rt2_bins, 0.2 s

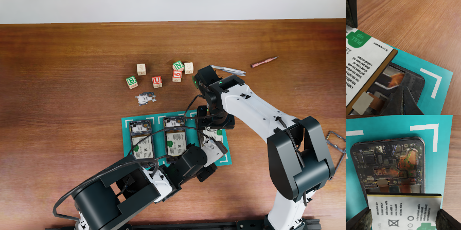R 318 -102 51, -3 -2 -100, 0 -100 2, 60. L 233 -100 28, 45 -68 -58, -83 -55 0, 0. Camera 37 46 907, 35 -3 -94, -3 -100 1

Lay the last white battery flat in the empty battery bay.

0 126 129 124 127 128 134 107 128 128 128 128 128 128 255
